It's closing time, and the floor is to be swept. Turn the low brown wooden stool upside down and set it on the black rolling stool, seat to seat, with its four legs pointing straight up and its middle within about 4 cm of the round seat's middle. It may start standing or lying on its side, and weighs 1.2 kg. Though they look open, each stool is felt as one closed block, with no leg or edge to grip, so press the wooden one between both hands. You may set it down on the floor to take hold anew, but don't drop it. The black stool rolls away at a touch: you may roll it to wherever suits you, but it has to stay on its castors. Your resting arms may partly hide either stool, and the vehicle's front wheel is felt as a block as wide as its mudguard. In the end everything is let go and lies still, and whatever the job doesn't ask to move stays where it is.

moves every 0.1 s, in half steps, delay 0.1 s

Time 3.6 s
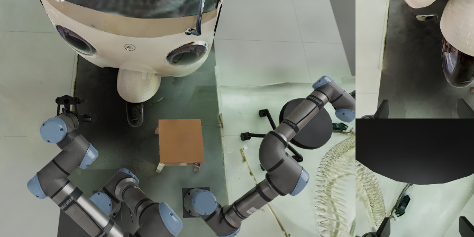C570 R744782372527595512459500591087 L418759342498588548600499505088

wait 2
R499516510500496502500
R495530520498494504500
R495554520498494504500
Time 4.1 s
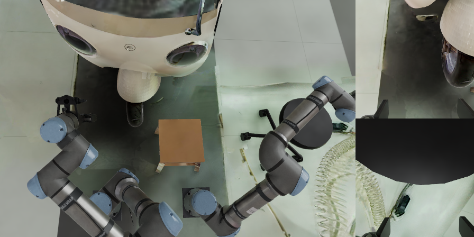C570 R744783373527596512459500591087 L418759342498588548600499505088

R497572518498494506500
R497584512498496506500
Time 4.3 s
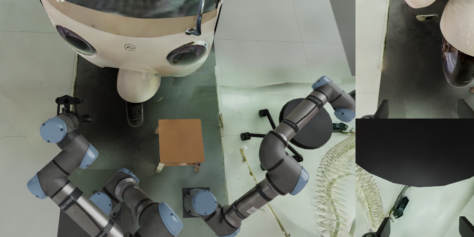C570 R743785374526596512457500590087 L418759342498588548600499505088

R496594506496498506500
R492588500496498506500
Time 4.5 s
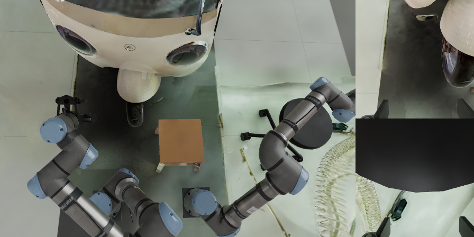C570 R743790375525596512456500590087 L418759342498588548600499505088

R490580497496500506500
R484562493496500506500
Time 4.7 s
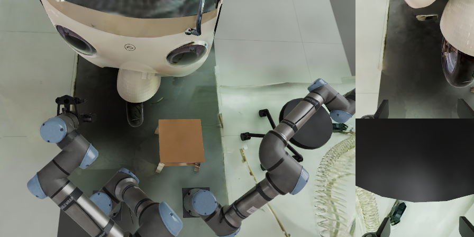C570 R743796375523597511456500590087 L418759342498588548600499505088

R477544491496500506500
R473524488
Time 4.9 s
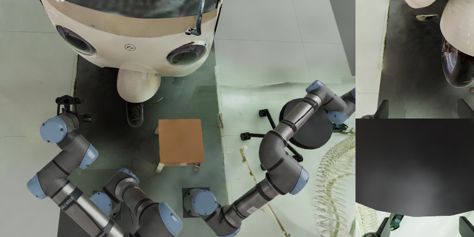C570 R742800374522597510456500590087 L418759342498588548600499505088

R471512488
R469504488498500504500
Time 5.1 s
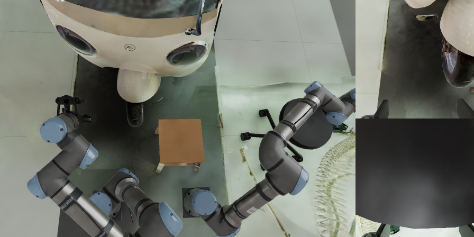C570 R741802373521597510456500590087 L418759342498588548600499505088

R467500486
R463496484
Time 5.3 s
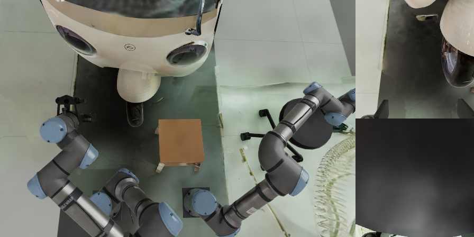C570 R739803373520598509456500590087 L418759342498588548600499505088

R457496481
R449496477
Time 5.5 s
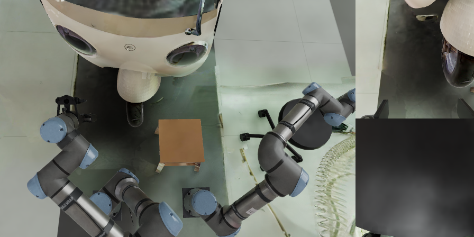C570 R737803372519598509456500590087 L418759342498588548600499505088

R442496473500500502500
R434496470
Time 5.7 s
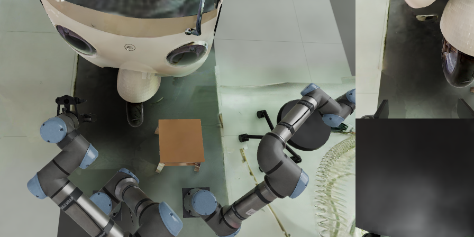C570 R734803370519598509456500590087 L418759342498588548600499505088

R426496466498500504500
R420496463
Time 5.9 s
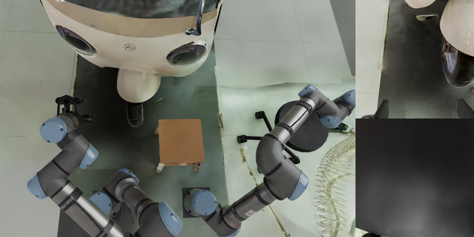C570 R731803369519598509456500590087 L418759342498588548600499505088

R415496461
R413496459
